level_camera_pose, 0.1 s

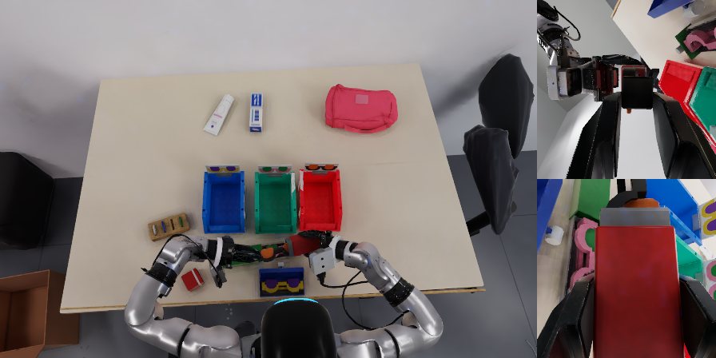R 90 914 226, -80 52 29, -15 -64 75, 46. L -33 900 192, 95 31 -5, -21 75 63, 21. Camera 1035, 0 91 41, 100 0 0
R522728306420552529485436575046 L492725298595531495479575563021

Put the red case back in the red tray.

R522728306420552529485436575000 L495725299595532494479576562000
